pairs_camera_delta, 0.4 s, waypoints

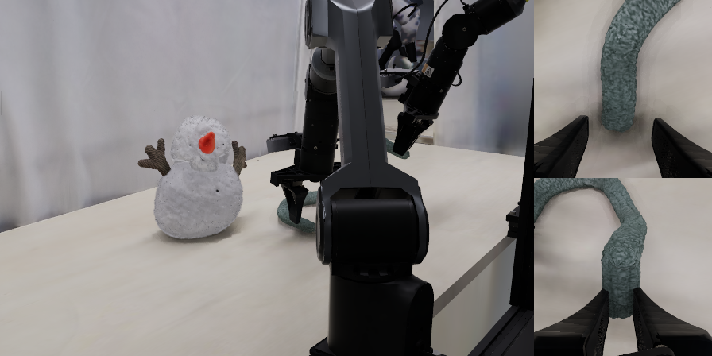R 249 -61 1148, -34 84 42, 46 -24 85, 19. L 74 57 1074, -8 93 36, 86 -11 49, 54. Camera 370, 0 -97 -26

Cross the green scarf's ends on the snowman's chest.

R: position x=+0 y=+0 z=+0 rotation rx=+0.0 ry=+0.0 rz=+0.1 grip=-19 | L: position x=-3 y=+20 z=+8 rotation rx=+0.3 ry=+0.4 rz=+0.2 grip=+1
